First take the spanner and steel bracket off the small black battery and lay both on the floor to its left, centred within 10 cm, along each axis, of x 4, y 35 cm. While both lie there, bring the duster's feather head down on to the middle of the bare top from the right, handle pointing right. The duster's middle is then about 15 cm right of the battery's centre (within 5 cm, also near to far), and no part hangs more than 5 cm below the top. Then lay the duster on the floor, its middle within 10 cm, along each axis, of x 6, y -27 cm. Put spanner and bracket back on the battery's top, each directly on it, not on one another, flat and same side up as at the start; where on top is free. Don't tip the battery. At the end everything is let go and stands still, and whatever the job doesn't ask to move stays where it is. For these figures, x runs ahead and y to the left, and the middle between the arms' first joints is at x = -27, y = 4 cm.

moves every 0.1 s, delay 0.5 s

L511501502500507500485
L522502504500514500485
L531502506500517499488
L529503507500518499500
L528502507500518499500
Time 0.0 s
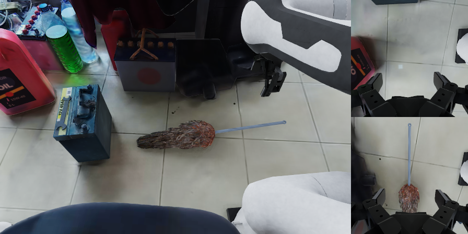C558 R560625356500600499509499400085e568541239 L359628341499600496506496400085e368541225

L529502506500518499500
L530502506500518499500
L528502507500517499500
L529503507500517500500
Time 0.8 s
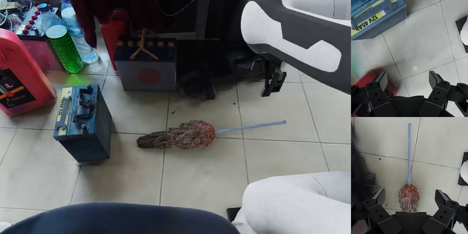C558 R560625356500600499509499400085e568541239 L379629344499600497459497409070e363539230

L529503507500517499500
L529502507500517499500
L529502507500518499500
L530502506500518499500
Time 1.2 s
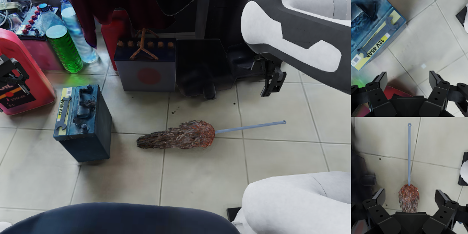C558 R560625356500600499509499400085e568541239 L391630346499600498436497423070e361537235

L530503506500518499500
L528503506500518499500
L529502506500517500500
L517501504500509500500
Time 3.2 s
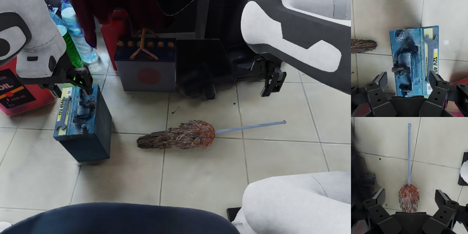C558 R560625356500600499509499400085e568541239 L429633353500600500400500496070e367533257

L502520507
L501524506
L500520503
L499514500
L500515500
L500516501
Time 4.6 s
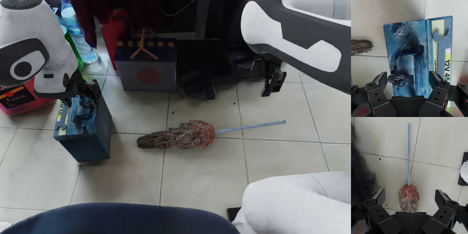C558 R560625356500600499509499400085e568541239 L429649355500600500400500498070e371533265

L499501500500500500460
L499501500500500500460
L499501500500500500460
hold
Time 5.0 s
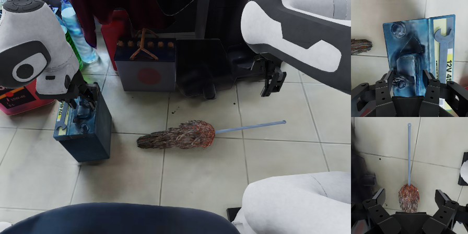C558 R560625356500600499509499400085e568541239 L430649355500600500400500497046e371533266

hold
hold
hold
L500490499
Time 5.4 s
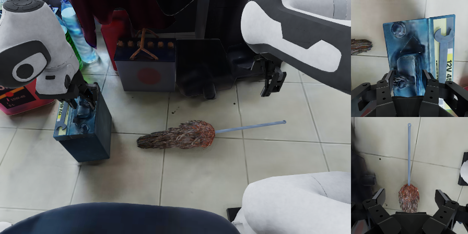C558 R560625356500600499509499400085e568541239 L430649355500600500400500497046e371533265

L500480499
L501472500
L502471500
L502485500
L502494500
L502498500
L502497501
L502496501
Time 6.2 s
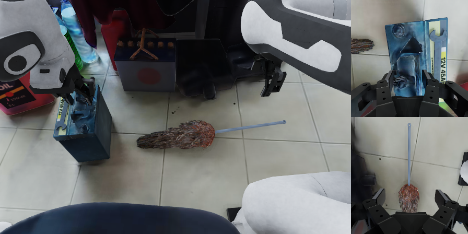C558 R560625356500600499509499400085e568541239 L429643355500600500400500497046e370533263

L502497500
hold
hold
hold
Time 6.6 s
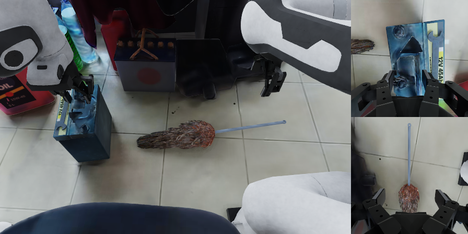C558 R560625356500600499509499400085e568541239 L429641355499600500400499497046e369533262

hold
hold
hold
L485500498
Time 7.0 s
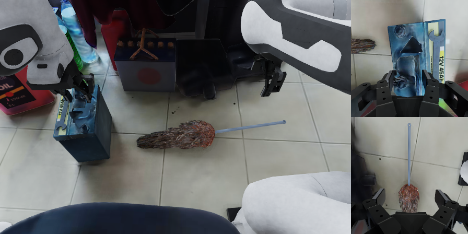C558 R560625356500600499509499400085e568541239 L429640355500600500400500497046e369533261

L470500495500499500490
L474500495
L476500495
L476500495
L462501494500499500490
L473499496
L477502495
L474504495
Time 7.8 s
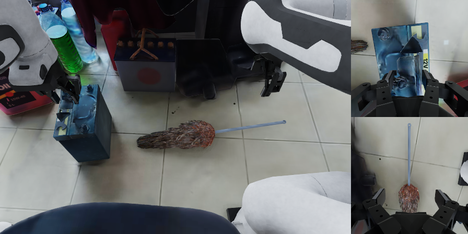C558 R560625356500600499509499400085e568541239 L420640353500600499400500496046e365533256

L461504493500499501490
L474501496
L480508496
L477517496500499500490
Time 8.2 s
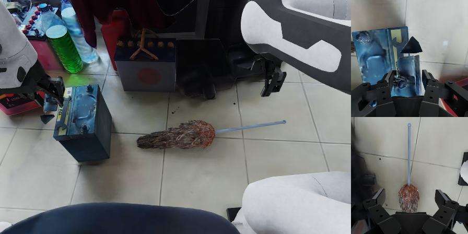C558 R560625356500600499509499400085e568541239 L409640351500600499400500495046e362534249

L466522495
L478513498
L489516499
L491526499
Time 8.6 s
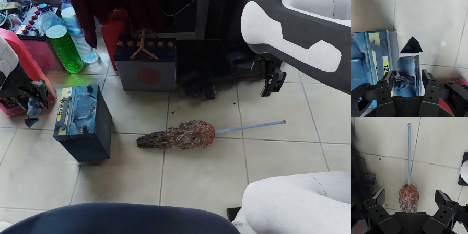C558 R560625356500600499509499400085e568541239 L398641349500600499400500494046e359535244

L485538498
L489524500
L496521502
L499526502
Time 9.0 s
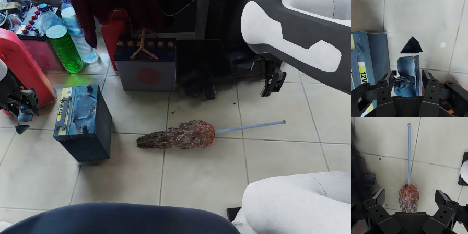C558 R560625356500600499509499400085e568541239 L389648347501600499400500493046e358535244

L498540500
L499527501
L500522502
L501526502
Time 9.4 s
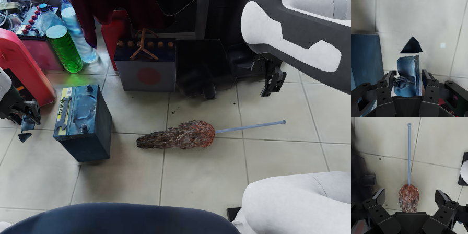C558 R560625356500600499509499400085e568541239 L385659346500600499400500493046e360534250

L500540500
L500528501
L500522502
L500522501
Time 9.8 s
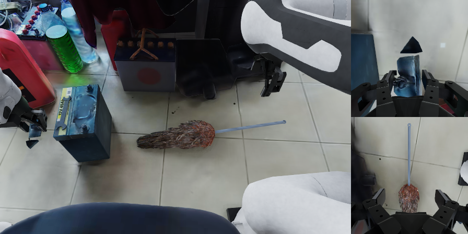C558 R560625356500600499509499400085e568541239 L384670346500600499400500493046e363533261

L500530500
L501526501
L501513502
L501511501
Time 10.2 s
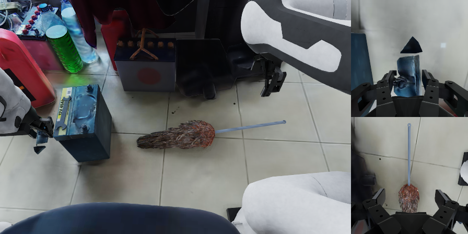C558 R560625356500600499509499400085e568541239 L384682346500600499400500493046e367534274

L501511500
L500512500
L500509500
L500508500
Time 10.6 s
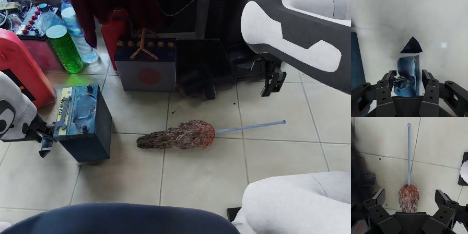C558 R560625356500600499509499400085e568541239 L384692346500600499400500493046e371536284

L500508500
L500509501
L500507501
L500503501
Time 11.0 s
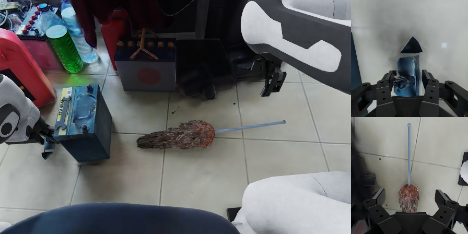C558 R560625356500600499509499400085e568541239 L384696346500600499400500493046e373538289

hold
hold
hold
hold
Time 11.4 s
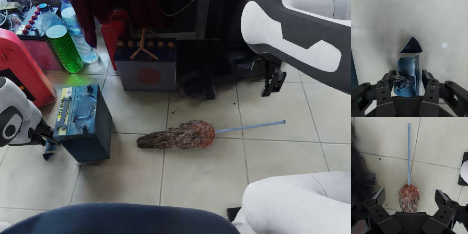C558 R560625356500600499509499400085e568541239 L384699346500600499400500493046e374540292

L500500499501500500520
L500500499501500500520
L500500499500500500520
L500500499499500500514
L500486500500500501506
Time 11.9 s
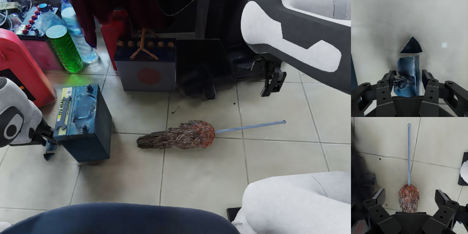C558 R560625356500600499509499400085e568541239 L384699347500600499400500493046e374540293

L500471500
L500453498
L498447497
L498445498499500500477
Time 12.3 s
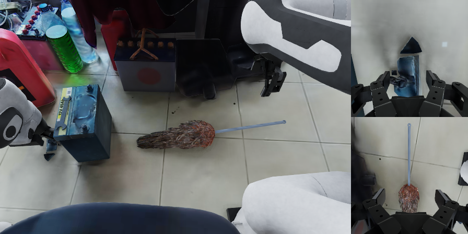C558 R560625356500600499509499400085e568541239 L384699346500600499400500493063e374539291

L498446499499500500477
L498446499499500500480
L498446499499501501489
L505447499
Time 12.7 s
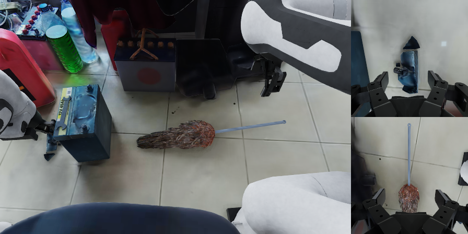C558 R560625356500600499509499400085e568541239 L385685347500600500400500493066e369535277

L511449501
L528461503
L541471504500501500500
L544488504
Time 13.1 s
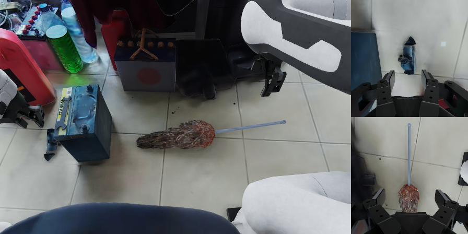C558 R560625356500600499509499400085e568541239 L384662347500600500400500494044e360533253

L533497504
L523503504
L519501504
L515500502
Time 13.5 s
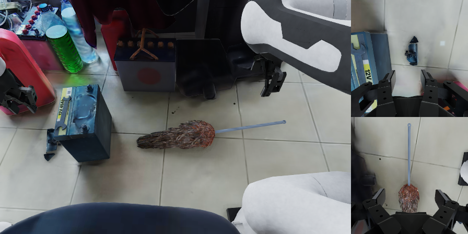C558 R560625356500600499509499400085e568541239 L392643348500600500400500495043e356535242

L511501502
L510502502
L510502502
L509502502
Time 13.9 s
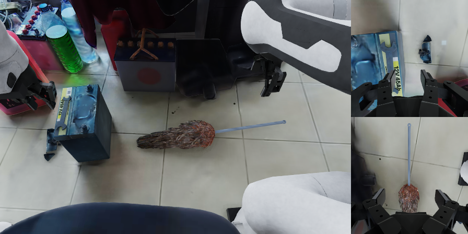C558 R560625356500600499509499400085e568541239 L405641349500600500400500496043e359534247

L508502502
L508502502
L508502502
L506501501
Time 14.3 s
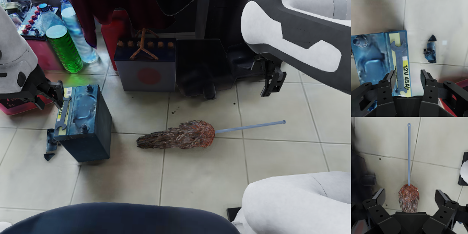C558 R560625356500600499509499400085e568541239 L410641349500600500400500496043e360534250

L503501501
hold
hold
hold
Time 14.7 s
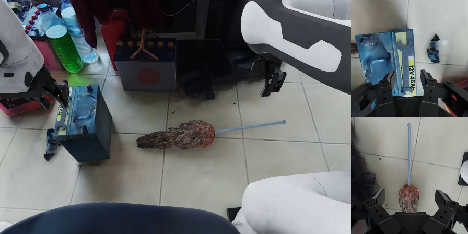C558 R560625356500600499509499400085e568541239 L413641350500600500400500496043e362533251

hold
hold
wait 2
L499510501
L499519502
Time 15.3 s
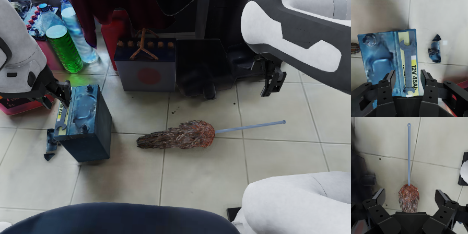C558 R560625356500600499509499400085e568541239 L414642350500600500400500495043e362533252

L499522501
L500516501
L499508500
L499506500
L499505500
L500504500
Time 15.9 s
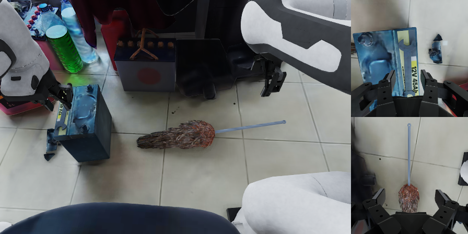C558 R560625356500600499509499400085e568541239 L414646350500600499400500495043e363533255

L499502500500500500460
L499501500500500500460
L499500500500500500460
L500500500500500500469
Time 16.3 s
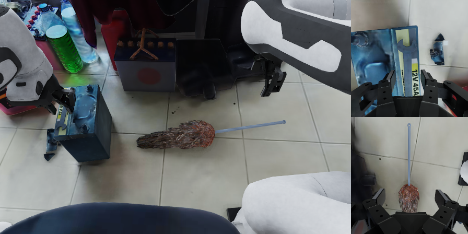C558 R560625356500600499509499400085e568541239 L414650351500600500400500495043e364533257

L500500500500500500471
L500500500500500500471
L500500500500500500471
hold
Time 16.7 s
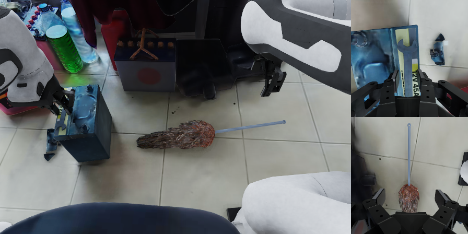C558 R560625356500600499509499400085e568541239 L414651351500600500400500495030e365533257

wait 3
L500490500
L500480500
L500473499
L499475498
L499488499
L500496500
hold
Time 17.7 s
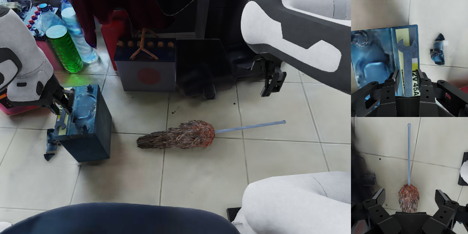C558 R560625356500600499509499400085e568541239 L414649351500600500400500495029e364533257

hold
hold
hold
L486500498
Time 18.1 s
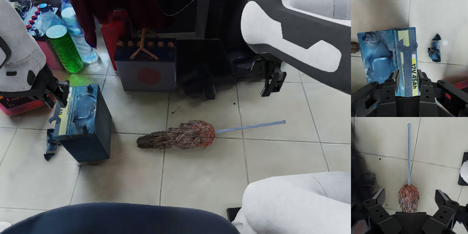C558 R560625356500600499509499400085e568541239 L414641351500600500400500495029e362533252

L471500495
L460499493
L462498492
L465500493
L465505494500499501490
L464508494
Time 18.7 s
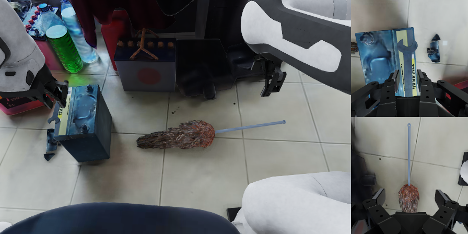C558 R560625356500600499509499400085e568541239 L411642350500600499400500495029e362533251

L465509494
L468514495
L470520495
L473524495
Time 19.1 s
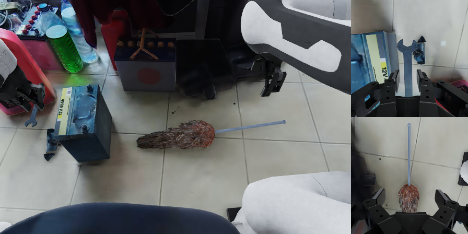C558 R560625356500600499509499400085e568541239 L395642348500600499400500494029e357535243

L478528497
L482530499
L485534499
L487534500
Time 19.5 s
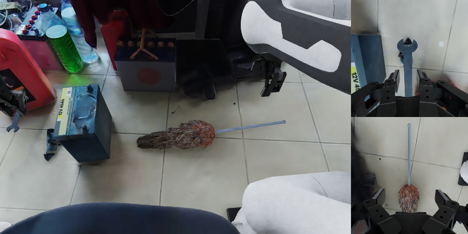C558 R560625356500600499509499400085e568541239 L381646346499600499400499494029e356536240

L490535500
L492536500
L495522500
L495520501
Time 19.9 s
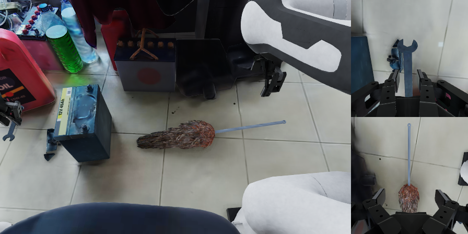C558 R560625356500600499509499400085e568541239 L373658344499600499400499494029e357535244

L494525501
L492538499
L496525500
L499519501
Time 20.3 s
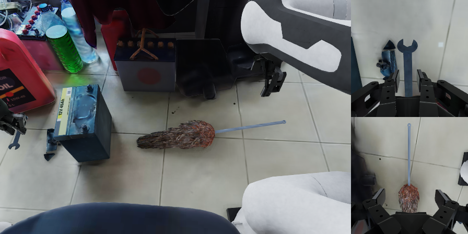C558 R560625356500600499509499400085e568541239 L369672344499600499400499494029e359533257

L499519501
L497528499
L499523501
L500513502
